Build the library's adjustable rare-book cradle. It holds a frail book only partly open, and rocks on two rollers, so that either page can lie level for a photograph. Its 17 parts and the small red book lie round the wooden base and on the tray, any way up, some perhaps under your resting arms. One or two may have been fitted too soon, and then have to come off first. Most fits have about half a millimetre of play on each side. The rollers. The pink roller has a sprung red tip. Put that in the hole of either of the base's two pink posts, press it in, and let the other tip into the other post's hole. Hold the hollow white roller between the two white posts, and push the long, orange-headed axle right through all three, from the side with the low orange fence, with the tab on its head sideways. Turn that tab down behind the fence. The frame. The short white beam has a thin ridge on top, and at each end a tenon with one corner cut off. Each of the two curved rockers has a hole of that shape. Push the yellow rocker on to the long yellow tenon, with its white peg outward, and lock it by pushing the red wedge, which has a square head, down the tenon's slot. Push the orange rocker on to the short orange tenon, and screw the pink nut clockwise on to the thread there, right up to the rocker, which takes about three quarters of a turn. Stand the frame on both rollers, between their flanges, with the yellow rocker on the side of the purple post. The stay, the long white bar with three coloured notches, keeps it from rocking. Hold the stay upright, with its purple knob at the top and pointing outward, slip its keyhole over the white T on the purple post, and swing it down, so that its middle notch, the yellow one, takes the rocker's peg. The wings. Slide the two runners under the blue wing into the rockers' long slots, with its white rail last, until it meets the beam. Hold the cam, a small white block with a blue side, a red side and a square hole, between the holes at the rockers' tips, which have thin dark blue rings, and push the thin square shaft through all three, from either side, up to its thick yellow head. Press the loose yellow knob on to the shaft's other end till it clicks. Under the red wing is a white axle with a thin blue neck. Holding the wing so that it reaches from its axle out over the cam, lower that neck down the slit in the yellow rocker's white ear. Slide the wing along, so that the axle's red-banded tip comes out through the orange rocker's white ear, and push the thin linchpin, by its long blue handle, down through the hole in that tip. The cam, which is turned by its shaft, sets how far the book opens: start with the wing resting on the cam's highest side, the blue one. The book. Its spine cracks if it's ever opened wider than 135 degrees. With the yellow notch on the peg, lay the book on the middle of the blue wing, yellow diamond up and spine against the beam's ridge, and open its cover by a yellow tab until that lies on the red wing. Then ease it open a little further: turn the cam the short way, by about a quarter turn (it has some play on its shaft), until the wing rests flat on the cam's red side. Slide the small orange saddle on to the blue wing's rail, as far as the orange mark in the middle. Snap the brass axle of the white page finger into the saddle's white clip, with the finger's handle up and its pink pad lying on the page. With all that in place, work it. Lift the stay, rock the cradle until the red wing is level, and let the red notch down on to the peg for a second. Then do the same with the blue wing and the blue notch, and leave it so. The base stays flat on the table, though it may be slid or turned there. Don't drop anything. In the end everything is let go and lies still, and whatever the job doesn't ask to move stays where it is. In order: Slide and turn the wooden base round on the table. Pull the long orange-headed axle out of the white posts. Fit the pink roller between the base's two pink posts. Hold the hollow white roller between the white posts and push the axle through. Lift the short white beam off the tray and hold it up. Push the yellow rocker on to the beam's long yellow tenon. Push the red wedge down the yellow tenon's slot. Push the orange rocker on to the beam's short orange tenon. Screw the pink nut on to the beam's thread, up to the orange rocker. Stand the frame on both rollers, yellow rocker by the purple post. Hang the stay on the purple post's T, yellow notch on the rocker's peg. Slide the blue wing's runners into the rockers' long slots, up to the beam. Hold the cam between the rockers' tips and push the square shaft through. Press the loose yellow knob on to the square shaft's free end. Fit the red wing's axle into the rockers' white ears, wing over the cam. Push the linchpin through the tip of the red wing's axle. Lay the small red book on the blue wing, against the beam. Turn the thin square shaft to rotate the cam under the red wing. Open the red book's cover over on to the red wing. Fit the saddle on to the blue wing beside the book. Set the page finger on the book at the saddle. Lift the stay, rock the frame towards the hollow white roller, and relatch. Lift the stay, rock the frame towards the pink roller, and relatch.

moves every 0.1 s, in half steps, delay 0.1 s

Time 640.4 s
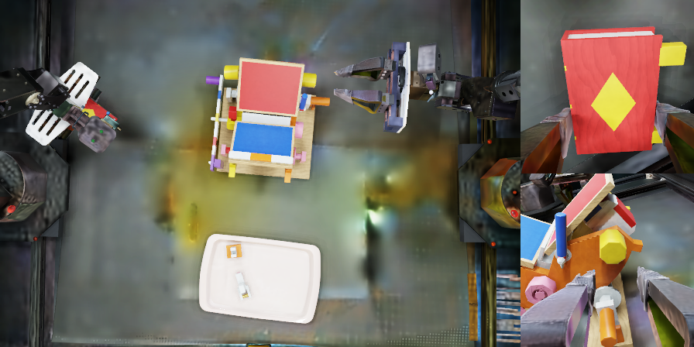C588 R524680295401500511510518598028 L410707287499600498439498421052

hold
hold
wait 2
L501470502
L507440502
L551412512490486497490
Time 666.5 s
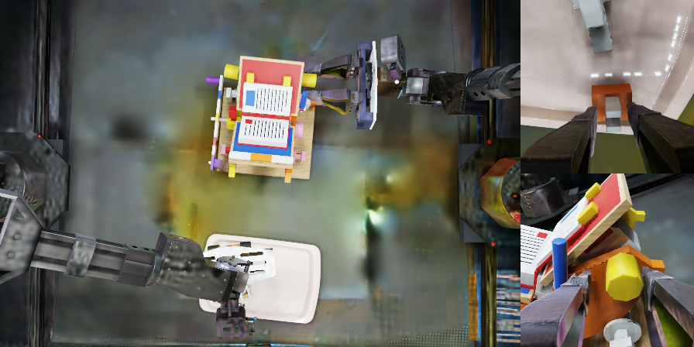C588 R511681295400501506506529595034 L482704220498600499400498491019

R497494510
R499496506
R501498504
hold
hold
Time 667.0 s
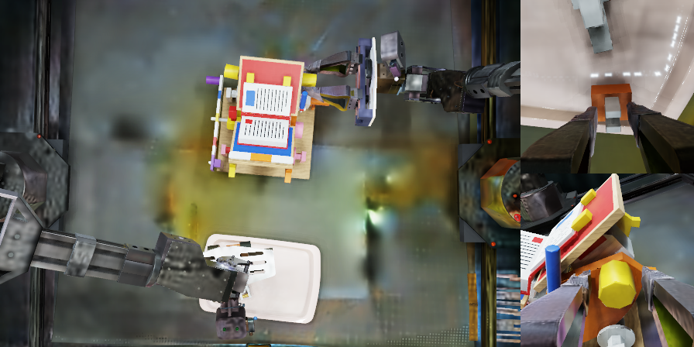C588 R511681296400500507506528596034 L482704220498600499400498490019

hold
hold
R500500500500500500466 L500500500500502500481
R500500500500500500466 L500500500500502500481
R500500500498500501476 L500500500500500500491
R500498500498502501477 L500500500500500500491
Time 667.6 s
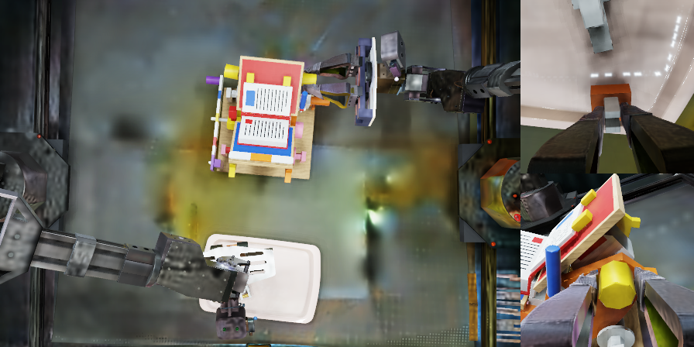C588 R511680296400500507506528596024 L482704220498600499400498490010

R500500500500500500477 L500500500500502500491
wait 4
R499498498504500499490 L501470502
R499498498507500500490 L501440504
R499500498513500498490 L493410548490500507491
R500498500516500498490 L486396589481502511491
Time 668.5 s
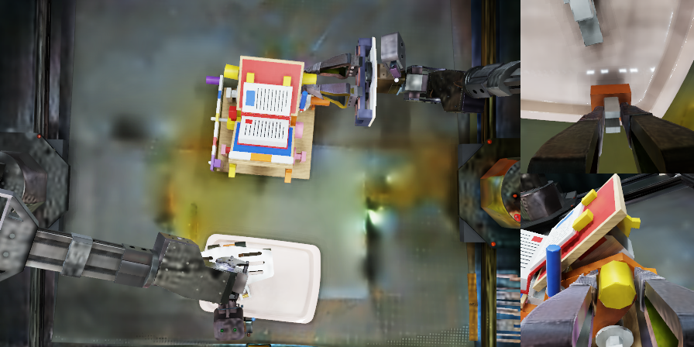C588 R511680296400500506506525597024 L481700221495600499400495492010

R500500500516502498490 L473402629471500514491
R499500498516502498490 L463410639462502513491
R500500500510502497490 L452414627455504506491
L443418616451506501491
L462412607449510491491
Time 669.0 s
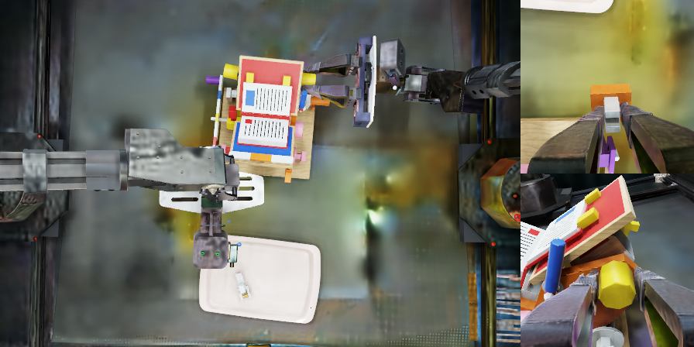C588 R510680296400500507507515599024 L473681247486596474401486501010

L482408605447510482491
L525426581459508481491
L556450560471506481491
L548492515483506490491
L527518486492504496491
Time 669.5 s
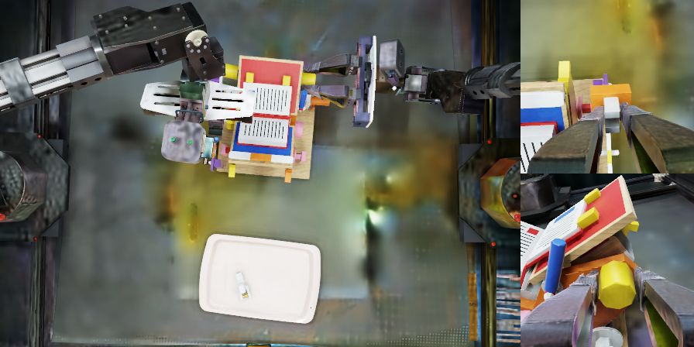C588 R510680296400501507507514599024 L474668266493585447401499511010

L511516485
L505508486
L503502490
L501502492
L502500493
